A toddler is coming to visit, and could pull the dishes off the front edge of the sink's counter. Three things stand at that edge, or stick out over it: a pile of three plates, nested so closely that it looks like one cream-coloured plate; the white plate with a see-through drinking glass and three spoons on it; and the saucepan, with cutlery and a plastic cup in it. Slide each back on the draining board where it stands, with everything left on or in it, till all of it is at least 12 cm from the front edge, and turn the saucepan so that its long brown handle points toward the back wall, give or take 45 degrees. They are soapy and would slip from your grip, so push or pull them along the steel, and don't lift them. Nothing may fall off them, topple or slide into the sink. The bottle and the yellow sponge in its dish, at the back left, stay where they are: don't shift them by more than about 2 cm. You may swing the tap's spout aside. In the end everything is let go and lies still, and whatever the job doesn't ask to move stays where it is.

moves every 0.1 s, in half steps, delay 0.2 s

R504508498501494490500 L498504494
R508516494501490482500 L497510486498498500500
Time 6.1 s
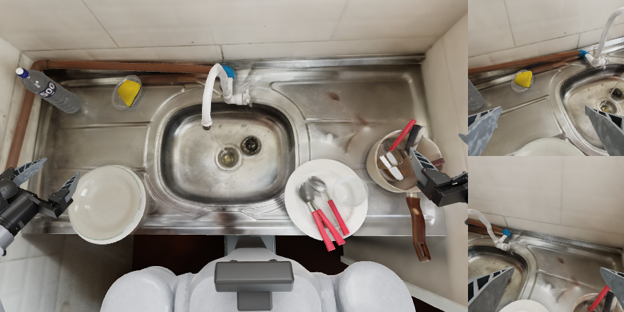C578 R575618280478556580596500527082e582610156 L399650276527558577594502466083e407633156

R511528491504478470500e500510494 L494518474494496502500
R517540487505470456500e496510492 L492524463492496502500
R529560480502462442500 L487534451490494503500e544482473
R531566478502452434500 L485540443490492503500e550482469
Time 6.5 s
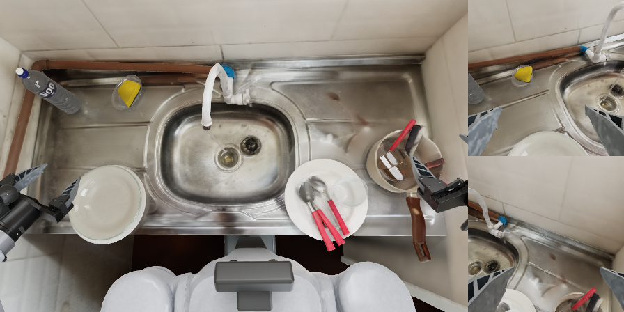C578 R578624279481560578589476540082e583612156 L398653272525561575595501467083e411632154

R532570476502446432494 L484546435486492503500
R532572476502444432494 L482548431486492501500
R532572476500442434495 L482550431486490501500
R532572476498440434500 L482550431486490503500
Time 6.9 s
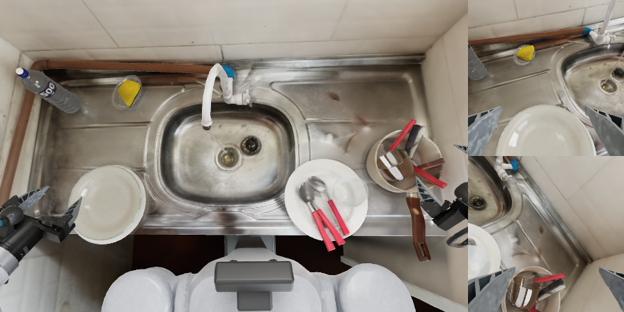C578 R585636274485567573551442564079e585617155 L395661261521567571596501471083e419630149

R533572478498438436500 L484548431486492503500
R531572478496436438500 L484548431486492501500
R531574478496434440495 L486550433488492501500
R531574478496432442495 L488552435488492501500
